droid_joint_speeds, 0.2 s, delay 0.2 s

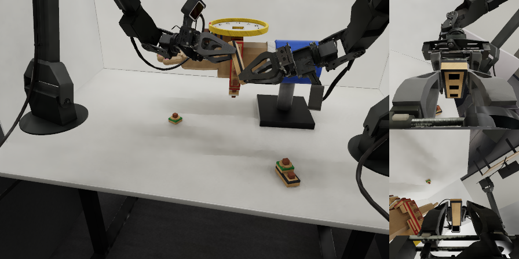R joints 11 -9 59 81 63 77, 199 -61 227, -2 91 -42, -85 21 48, 47. L joints -20 14 40 -93 86 115, 237 -10 264, -24 -97 -3, -86 20 47, 31. Camera -451 -73 476, 84 17 -52, 20 -98 0

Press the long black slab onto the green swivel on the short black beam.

[0.07, 0.04, 0.00, 0.07, -0.05, -0.03, 0.28, 0.00, 0.00, 0.00, 0.00, 0.00, 0.00, 1.00]
